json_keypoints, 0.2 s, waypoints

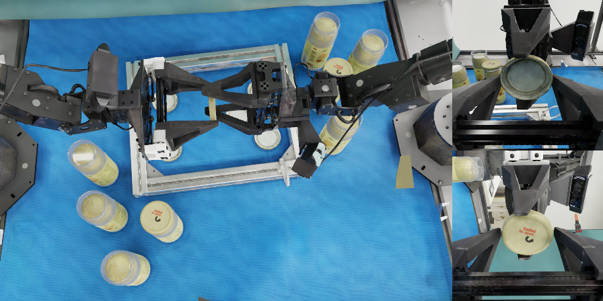R 3 -4 250, 0 100 1, 0 -1 100, 62. L 2 7 247, 1 -100 -1, -100 -1 0, 54. Camera -255 -12 784, 32 -1 -95, -6 -100 -1
{"right": {"points": [2.6, -123.6, 249.0, 2.4, -3.4, 208.8, 2.8, -3.8, 290.4]}, "left": {"points": [1.0, 127.1, 247.7, -35.1, 6.8, 247.0, 39.3, 7.4, 246.7]}}

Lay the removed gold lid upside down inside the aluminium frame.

{"right": {"points": [2.7, -134.0, 249.0, 2.6, -13.8, 208.0, 2.9, -14.1, 291.1]}, "left": {"points": [2.3, 150.3, 246.3, -26.0, 29.9, 242.3, 34.5, 30.9, 241.6]}}
